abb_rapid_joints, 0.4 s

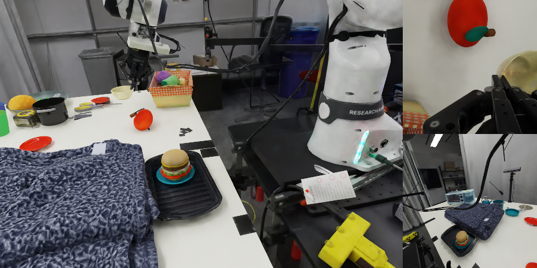R joints -17 44 -39 -99 59 129 -10, 486 -495 134, 31 8 -95, 92 23 32, 4. Camera 416 467 416, -16 -87 -46, -98 20 -5
MoveAbsJ [-16.8,43.7,-38.6,-98.5,59.3,128.9,-10.4], vmax, fine, tool0;
g_MoveTo 4.1;

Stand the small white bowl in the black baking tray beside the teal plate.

MoveAbsJ [-10.6,36.0,-40.8,-108.9,57.7,131.6,-13.4], vmax, fine, tool0;
g_MoveTo 0.0;
